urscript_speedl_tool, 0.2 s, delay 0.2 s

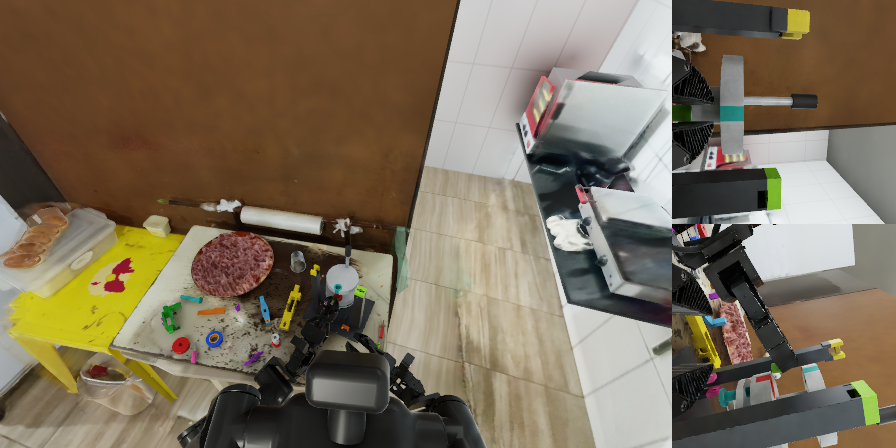R 76 1087 458, -76 -9 65, 62 22 75, 40. L 7 1018 573, 49 -30 82, 86 0 -52, 14. Camera 1207, 1 73 68, 100 -2 0

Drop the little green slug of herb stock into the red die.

speedl(in_tool([0.000, 0.000, 0.000, 0.00, 0.00, 0.00]), a=5) # right
rq_move(159) # right
speedl(in_tool([-0.004, -0.001, 0.014, 0.00, 0.00, 0.00]), a=5) # left
rq_move(226) # left
